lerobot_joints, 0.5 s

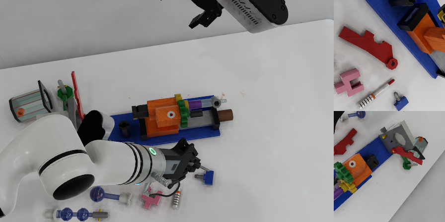R joints 116 80 -58 45 47 56 202, 525 -32 328, 31 45 -84, 49 68 54, 61. L joints -49 -91 -39 -95 119 -47 -113, 331 -25 120, 20 -54 -81, 64 -55 53, 12. Camera 110 55 785, 45 -7 -89, -15 -99 0
{"right_j1.pos": 115.8, "right_j2.pos": 79.7, "right_j3.pos": -58.4, "right_j4.pos": 44.9, "right_j5.pos": 46.5, "right_j6.pos": 56.4, "right_j7.pos": 201.9, "right_grip.pos": 99, "left_j1.pos": -48.9, "left_j2.pos": -91.2, "left_j3.pos": -38.7, "left_j4.pos": -94.5, "left_j5.pos": 119.3, "left_j6.pos": -47.2, "left_j7.pos": -112.5, "left_grip.pos": 19}

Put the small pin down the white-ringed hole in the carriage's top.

{"right_j1.pos": 116.0, "right_j2.pos": 79.3, "right_j3.pos": -57.5, "right_j4.pos": 45.8, "right_j5.pos": 46.0, "right_j6.pos": 55.6, "right_j7.pos": 201.7, "right_grip.pos": 100, "left_j1.pos": -52.2, "left_j2.pos": -85.4, "left_j3.pos": -36.4, "left_j4.pos": -96.1, "left_j5.pos": 116.1, "left_j6.pos": -42.3, "left_j7.pos": -93.5, "left_grip.pos": 0}
